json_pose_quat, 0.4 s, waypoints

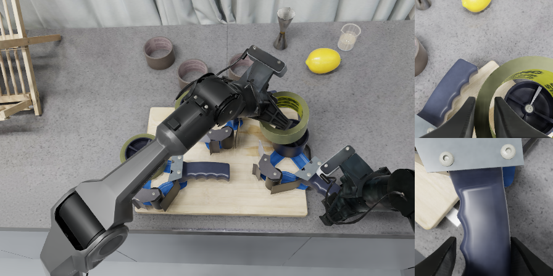R 214 -230 57, 26 23 -94, 61 -79 -2, 42. L 386 -94 151, 48 -45 -75, -67 -74 1, 15. Camera -3 -19 722, 47 7 -88, 3 -100 -7
{"right": {"position": [0.214, -0.230, 0.057], "rotation": [0.067, -0.933, -0.314, -0.161], "gripper": 0.042}, "left": {"position": [0.386, -0.094, 0.151], "rotation": [0.133, 0.874, -0.335, 0.325], "gripper": 0.015}}

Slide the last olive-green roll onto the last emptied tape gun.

{"right": {"gripper": 0.025}, "left": {"position": [0.382, -0.110, 0.137], "rotation": [0.139, 0.859, -0.364, 0.332], "gripper": 0.000}}
